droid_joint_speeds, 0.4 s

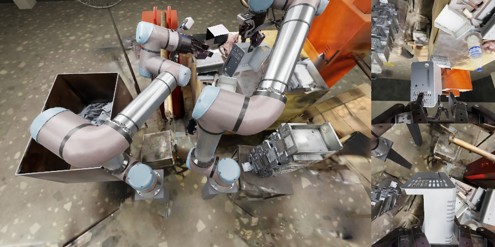R joints 62 -83 56 -65 -91 38, 513 -336 512, 3 -5 -100, 91 42 1, 50. L joints 56 -94 99 -152 -129 23, 477 -143 527, 20 -88 -43, 98 22 0, 47. Camera -181 8 1013, 50 -3 -87, -7 -100 0

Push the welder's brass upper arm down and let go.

[-0.72, -0.36, 0.40, -0.19, 0.16, -1.36, 0.89, 0.18, 0.11, -0.51, 1.23, 0.26, 0.73, 0.65]
